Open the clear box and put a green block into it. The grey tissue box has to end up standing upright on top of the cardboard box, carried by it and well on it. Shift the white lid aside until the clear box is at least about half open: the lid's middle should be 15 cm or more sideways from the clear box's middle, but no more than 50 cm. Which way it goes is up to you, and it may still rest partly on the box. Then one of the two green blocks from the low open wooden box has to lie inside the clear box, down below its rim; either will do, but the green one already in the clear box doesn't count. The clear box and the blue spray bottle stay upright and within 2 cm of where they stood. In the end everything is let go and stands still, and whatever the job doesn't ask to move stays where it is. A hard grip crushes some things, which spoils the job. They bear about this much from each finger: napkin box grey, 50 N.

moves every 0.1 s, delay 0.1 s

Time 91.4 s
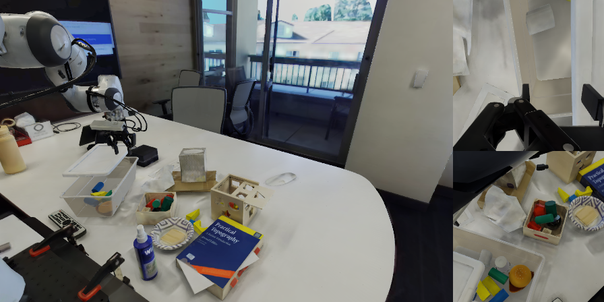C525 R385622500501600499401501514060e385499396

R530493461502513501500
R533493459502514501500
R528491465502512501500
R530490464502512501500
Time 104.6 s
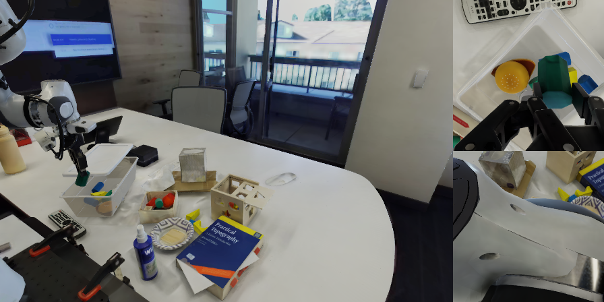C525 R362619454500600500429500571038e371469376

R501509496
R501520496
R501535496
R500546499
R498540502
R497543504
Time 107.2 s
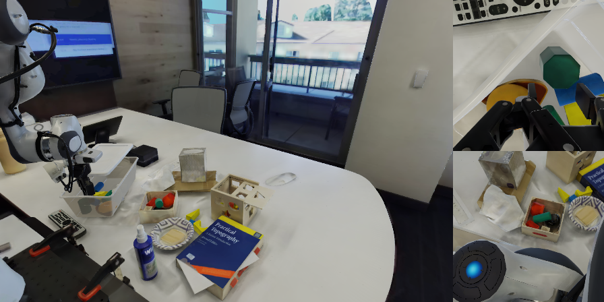C525 R363648452503600499429503570048e368489390

R497504504501501503500
R497503503501501503500
R498503503
R497493502
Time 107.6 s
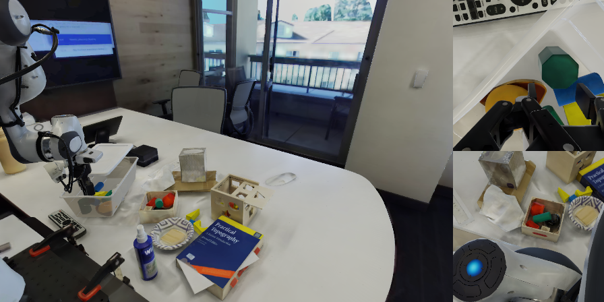C525 R362649452502600499429502571048e368489390

R498484502
R498474502
R498464500
R499453497
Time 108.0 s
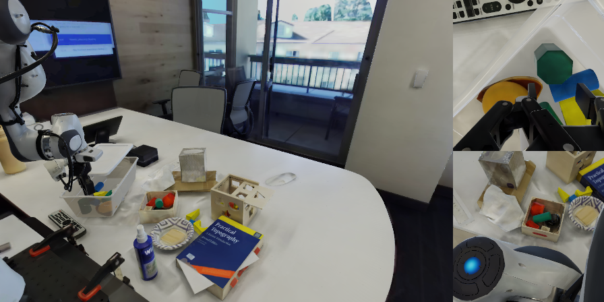C525 R362646454501600501430501571048e368487389

R500446492
R502437489498500501540
R503432487497500501540
R503438485497499500536
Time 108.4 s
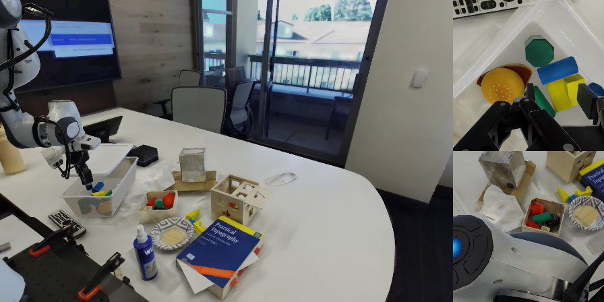C525 R361634457500600502430499571056e370479384

R502446484497499500527
R502464484498499500518
R503479484498499499509
R503490485
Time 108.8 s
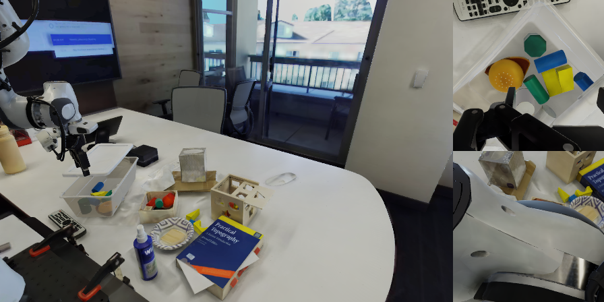C525 R361619456499600502430498572088e371470377

R503496487
R503497489
R503496490
R503495491
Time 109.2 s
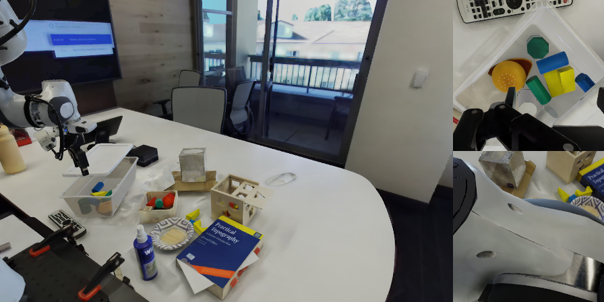C525 R361619455500600501430499571088e371469376

R503495491
R502495492
R502495492
R502495492
R502495492
R502495492
R502495492
R502495494
R501496496
R501498497
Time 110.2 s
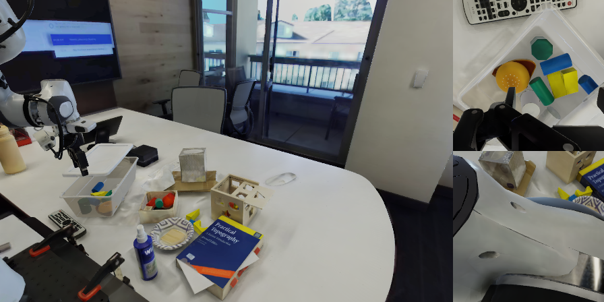C525 R362618453500600500430500571088e371468375

R501499498
hold
hold
hold
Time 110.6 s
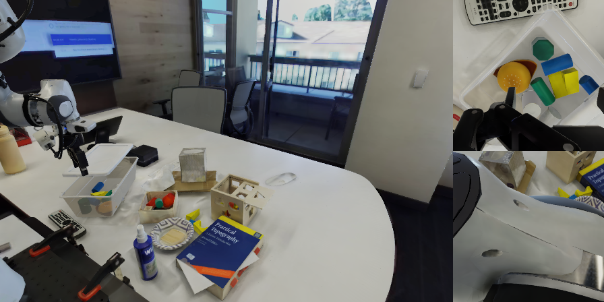C525 R362618453500600500430500571088e371468375

hold
hold
hold
hold
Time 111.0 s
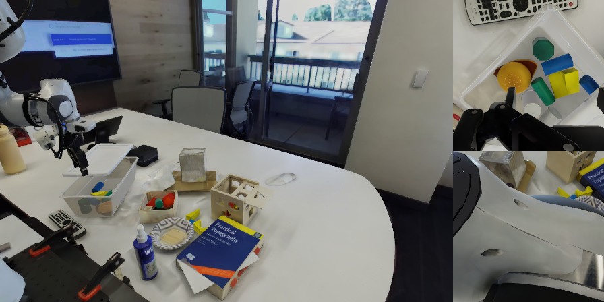C525 R362618453500600500430500571088e371468374

hold
hold
hold
hold
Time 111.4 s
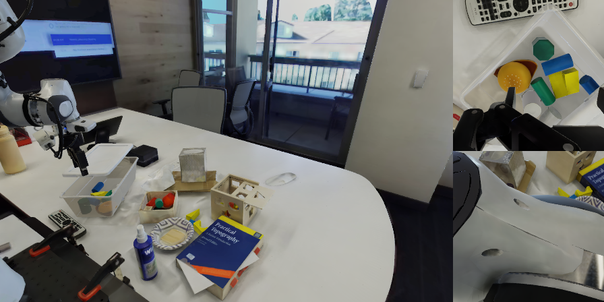C525 R362618453500600500430500571088e371468374

hold
hold
hold
hold
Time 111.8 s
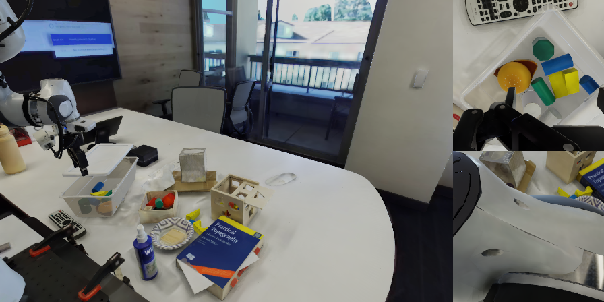C525 R362618453500600500430500571088e371468374

done
